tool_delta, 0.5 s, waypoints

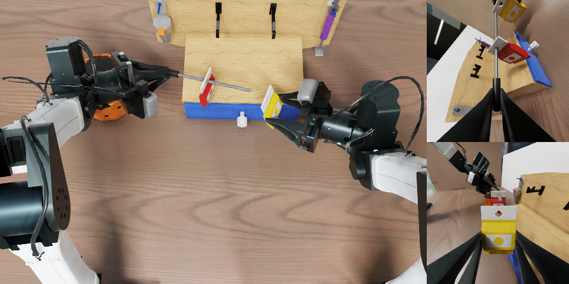R 103 766 349, -90 19 38, 38 -2 92, 47. L -109 766 428, 89 24 39, 0 85 -53, 13. Camera 915, -2 94 35, 100 2 0

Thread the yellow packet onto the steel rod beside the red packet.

R509501516505503501455 L500501500500500500487
